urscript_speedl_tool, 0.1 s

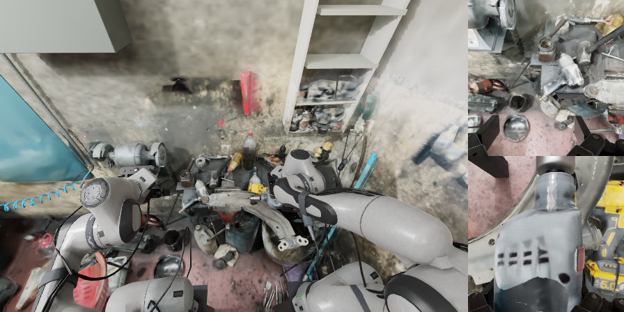R 229 846 443, -1 100 -3, 2 3 100, 83. L -341 674 398, -1 87 50, 100 -2 5, 88. Camera 1088, -2 74 67, 100 2 0

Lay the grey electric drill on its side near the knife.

speedl(in_tool([-0.244, 0.144, 0.043, -0.02, 0.00, 0.04]), a=5) # right
rq_move(132) # right
speedl(in_tool([0.000, 0.000, 0.000, 0.00, 0.00, 0.00]), a=5) # left
rq_move(1) # left
